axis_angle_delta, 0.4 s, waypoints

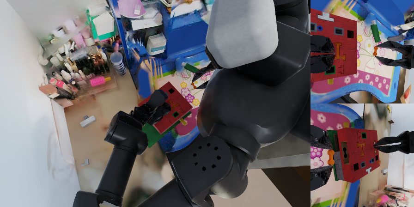R 153 -161 119, 46 72 -53, 85 -52 3, 35. L 211 14 139, -24 -68 -70, -94 34 0, 0. Camera 111 304 1000, 17 -30 -94, -86 -51 0

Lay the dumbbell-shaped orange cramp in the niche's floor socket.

right position: 2.5 5.0 -3.4; rotation: 0.20 0.05 0.98 11.9; gripper: 0.0
left position: 0.0 0.0 0.0
